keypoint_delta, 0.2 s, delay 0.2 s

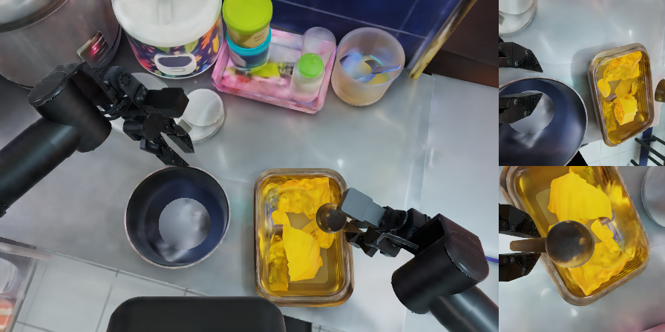R 231 966 145, -22 96 17, 47 -5 88, 20. L -143 920 301, 44 85 -28, -31 -15 -94, 29. Camera 1115, 0 96 29, 100 0 0

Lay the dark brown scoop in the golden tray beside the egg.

R493495501505501505499501495 L500500500499500496501501504
